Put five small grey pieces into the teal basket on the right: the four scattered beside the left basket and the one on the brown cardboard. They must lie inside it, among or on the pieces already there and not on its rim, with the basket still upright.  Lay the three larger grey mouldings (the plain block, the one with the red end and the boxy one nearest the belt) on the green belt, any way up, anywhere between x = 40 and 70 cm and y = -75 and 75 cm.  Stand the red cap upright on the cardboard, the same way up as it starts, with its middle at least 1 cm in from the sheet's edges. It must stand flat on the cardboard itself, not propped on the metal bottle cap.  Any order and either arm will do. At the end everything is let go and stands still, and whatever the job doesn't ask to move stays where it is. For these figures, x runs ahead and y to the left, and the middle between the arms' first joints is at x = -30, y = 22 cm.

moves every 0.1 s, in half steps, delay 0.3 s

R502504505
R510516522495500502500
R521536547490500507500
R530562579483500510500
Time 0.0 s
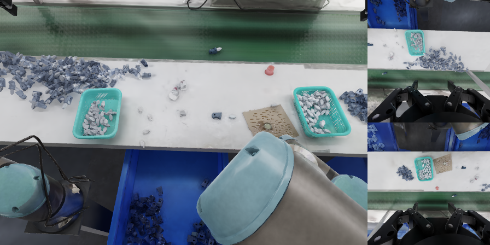C559 R612583371502588548400501503088 L387584378500588547400499501087

R534592614477500512500
R530630647470500513500
R516670674464500512500
R507642641470500508500
R489674651466498507500
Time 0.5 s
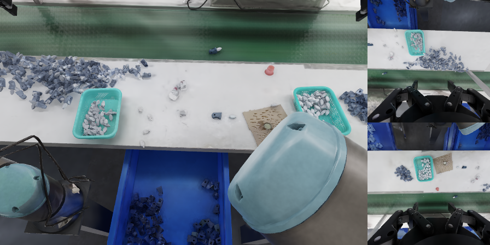C559 R616591382498591541400497503088 L387584378500588547400499501087

R467704656465498504500
R468668626473498501500
R446704631470498500500
R423730628469498495500
R434688600476498496500
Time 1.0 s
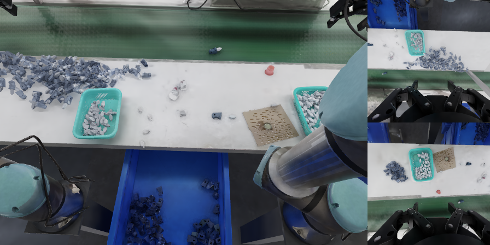C559 R616614403494596526400493504088 L387584378500588547400499501087

R416710594475498493500
R407716581475498491500
R401720570475498491500
R405704556478498490500
R424662538482498492500
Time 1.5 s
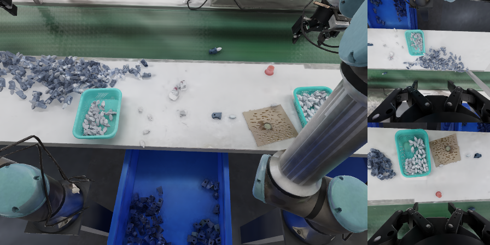C559 R605648422496599510400495504088 L387584378500588547400499501087

R448608523489498495500
R468564512493500497500
R483534508
R491516505
R497508503
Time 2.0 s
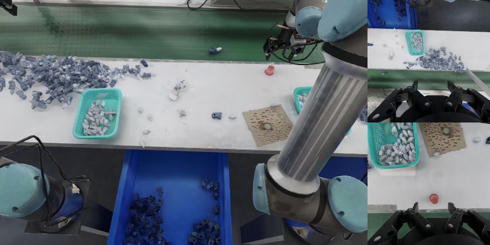C559 R594673428499600500400499503088 L387584378500588547400499501087

R497502501
R499500502
hold
hold
hold
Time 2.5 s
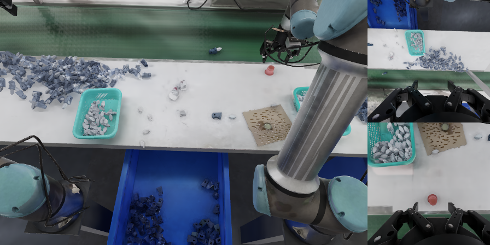C559 R593675429500600500400500503088 L387584378500588547400499501087

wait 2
R498508499500500500473
R496518498500500500473
R496526498500500500473
R495534498
R496538498500500500481
R498540499
R498540499
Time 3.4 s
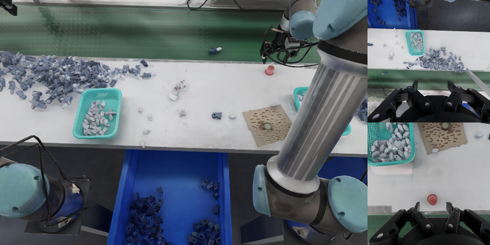C559 R593676429500600500400500503064 L387584378500588547400499501087

R499538497
R499530497
R499526497
R499524497
R499518497500500500460
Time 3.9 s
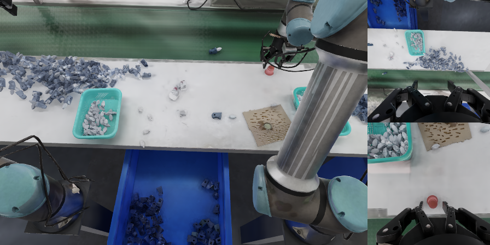C559 R592682429500600500400500503061 L387584378500588547400499501087

R499514497500500500460
R499508497500500500460
R498504499
R500502500500500500460
R500502500500500500464
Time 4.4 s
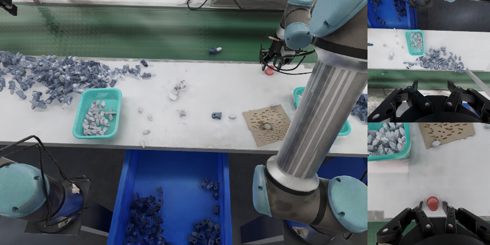C559 R592684429500600500400500503056 L387584378500588547400499501087

R500484500500500500471
R500466500500500500471
R500454500500500500471
R500446500
R500456500
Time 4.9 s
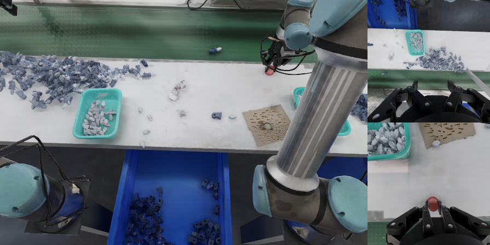C559 R592684429500600500400500503030 L387584378500588547400499501087

R500470500
R500482500
R500488500
R500492500
R500494500
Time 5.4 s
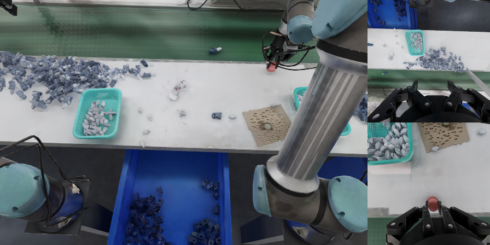C559 R592678429500600500400500503030 L387584378500588547400499501087

R500496500
hold
hold
hold
hold
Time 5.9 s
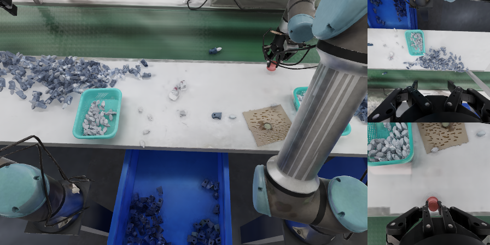C559 R592677429500600500400500503030 L387584378500588547400499501087

R497500492500502500490
R488496468500510500490
R475492434500524500490
R459490392500538500490
R446490351500552500490
R435492317500562500490
R429498291500570500490
R429506277500574500490
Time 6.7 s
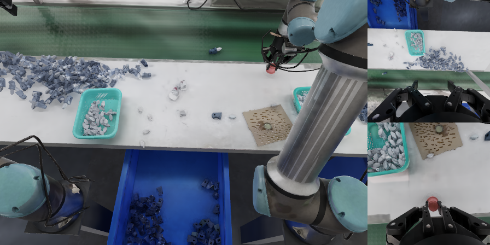C559 R590676422500600500401500512030 L387584378500588547400499501087

R433514277500572500490
R440520291500566500490
R451522320500558500490
R463520363500544500490
R476516411500528500490
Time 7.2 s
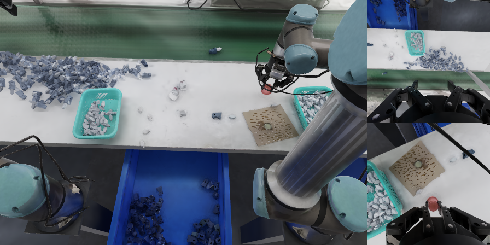C559 R578676388500600500413500549030 L387584378500588547400499501087

R486510448500516500490
R493506473500508500490
R498504486
R499502493
R500502496
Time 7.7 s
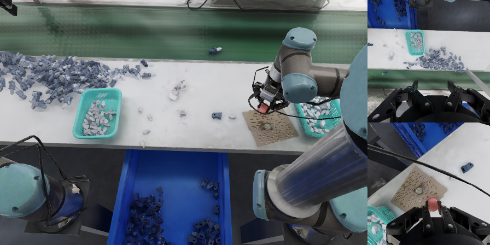C559 R574678372500600500423500564030 L387584378500588547400499501087

hold
hold
hold
hold
hold
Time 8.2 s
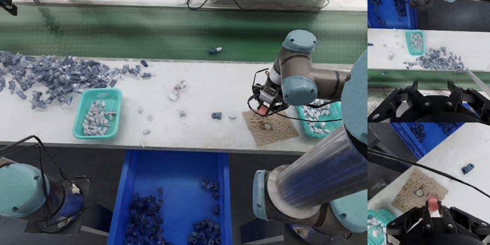C559 R574678371500600500423500564030 L387584378500588547400499501087

R499508502
R499518502
R500526500
R500532500
R500530500
R500528500
R500520500
R500512500
R500506500500500500523
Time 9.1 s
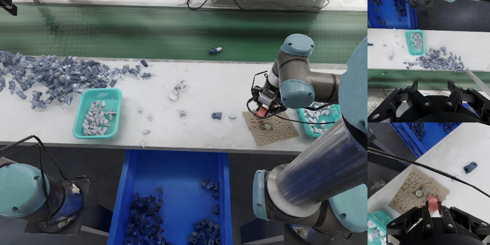C559 R574682371500600500423500564030 L387584378500588547400499501087

R500502500500500500523
R501500498500500500523
R501500498498500499523
R501484498498500499523
R500466500500500500506
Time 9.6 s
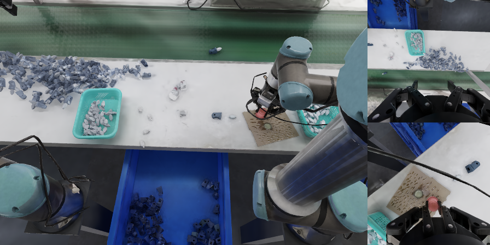C559 R574684371500600500423500564030 L387584378500588547400499501087

R499436502
R499412502
R499420502500500500482
R497436501500500500482
R497458501500500500482
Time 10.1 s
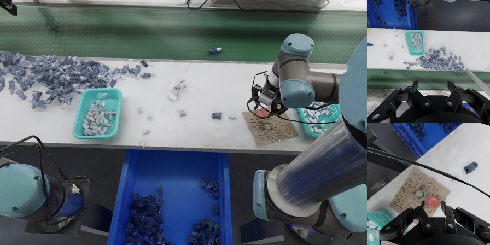C559 R574680371500600500423500564053 L387584378500588547400499501087

R497476501
R499486502500500500490
R500492500
R500496500
hold
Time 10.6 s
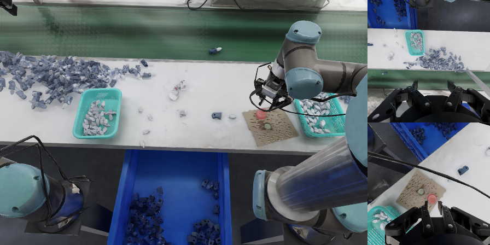C559 R574671371500600500423500564034 L387584378500588547400499501087

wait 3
R505504504500506500500
R514508513500520500500
R528516526500540500500
R544522539500562500500
R557528549500578500500
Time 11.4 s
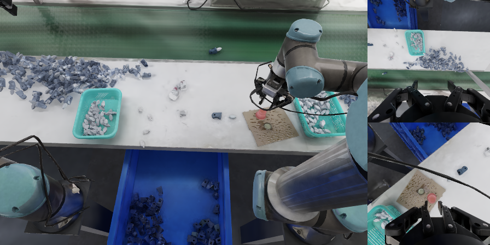C559 R574671371500600500424500565034 L387584378500588547400499501087

R567534556500590500500
R570536555500592500500
R566534549500584500500
R554528537500568500500
R537518525500546500500
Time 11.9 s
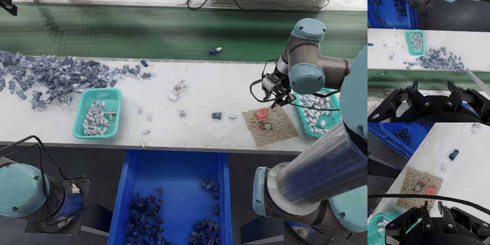C559 R580674377500600500448500585034 L387584378500588547400499501087

R522510514500528500500
R512506508500514500500
R507502503500506500500
R504502502
hold
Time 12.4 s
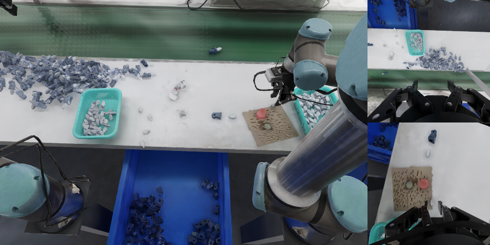C559 R587678382500600500478500597034 L387584378500588547400499501087

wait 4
R502508501500502500500
R504518500500504500500
R504528500
R503534497
R503538497
R502538496
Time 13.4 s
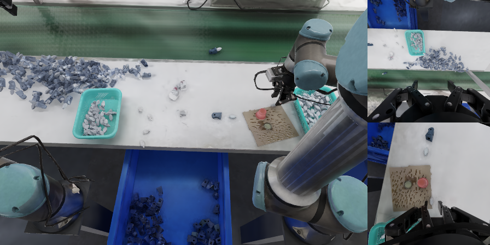C559 R588679383500600500480500598034 L387584378500588547400499501087

R501534498
R499530497
R499522497499502502466
R499516497499502502466
R499508497500502500466
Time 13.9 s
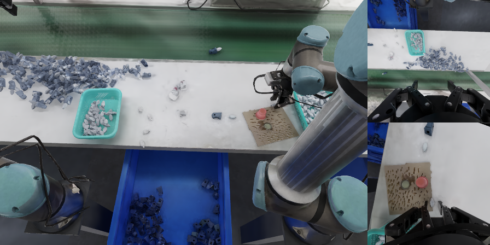C559 R589684383500600500481500598034 L387584378500588547400499501087

R499504497
R499502497500500500475
R499502497500500500488
R499484497500500500488
R499466497500500500488
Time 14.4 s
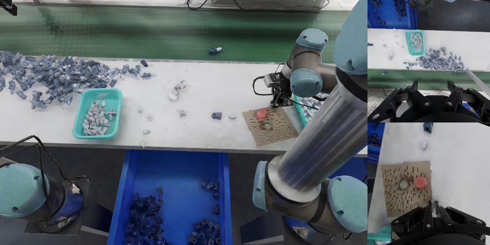C559 R589686383500600500482500598013 L387584378500588547400499501087

R499424497
R499386502
R499398502
R500424500
R498454499
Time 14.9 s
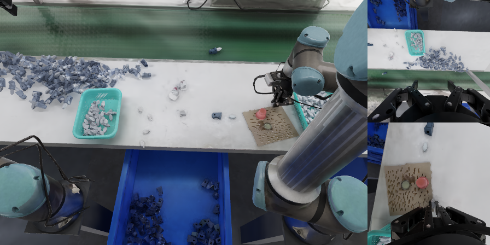C559 R589681382500600500482500598013 L387584378500588547400499501087

R500476500
R500486500
R499492502
R499496502
hold
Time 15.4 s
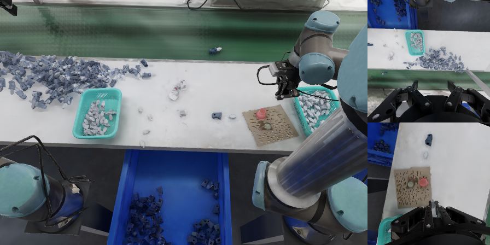C559 R589672382500600500482500598013 L387584378500588547400499501087

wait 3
R521500496
R575498485
R645496464
R709494436
R743494407
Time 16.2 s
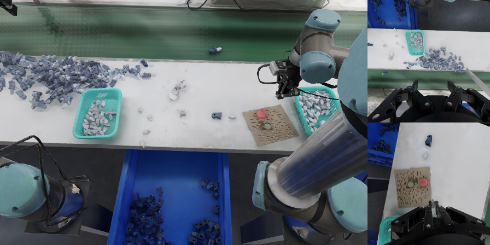C559 R590671383500600500482500598013 L387584378500588547400499501087

R694494418
R677496408
R634498422
R592498441
R557500460
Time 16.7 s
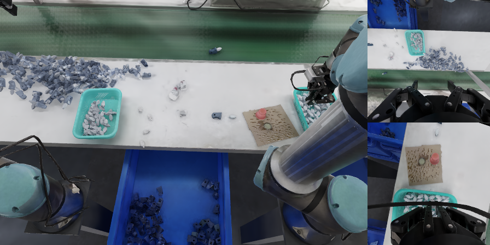C559 R620670373500600500482500598013 L387584378500588547400499501087

R530500476
R515500487
R505500494
R502502496
hold
